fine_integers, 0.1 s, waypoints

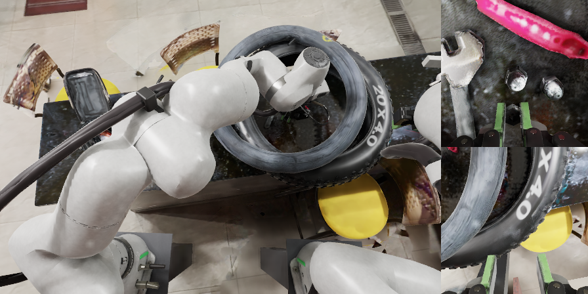R 356 -452 295, 17 0 -99, -1 -100 0, 44. L 504 -223 17, 0 0 -100, -42 -91 0, 19. Camera 67 -5 907, 33 3 -94, 4 -100 -1
35578,-45226,29481,31288,-127,2637,4443,50412,-22263,1718,30649,-6716,47,1856

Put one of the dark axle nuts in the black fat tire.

35527,-45213,29473,31278,85,2613,4362,50244,-22128,1804,30671,-6761,-24,4103
